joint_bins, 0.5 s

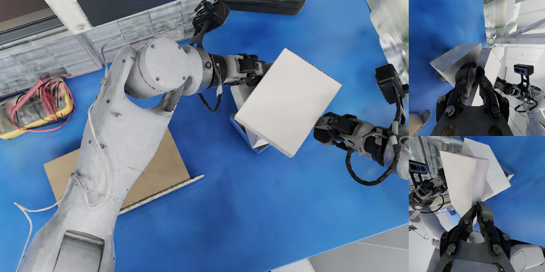R joints -146 -24 133 -139 51 34 10, 333 -258 187, 62 41 -67, -46 -51 -73, 0. L joints 31 -96 -46 -58 8 17 -62, 467 -188 189, 1 -81 -59, -24 -57 78, 0. Camera 230 0 887, 20 -6 -98, -30 -95 0

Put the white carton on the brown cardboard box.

135 145 127 128 137 131 130 0 145 150 123 84 128 152 131 0
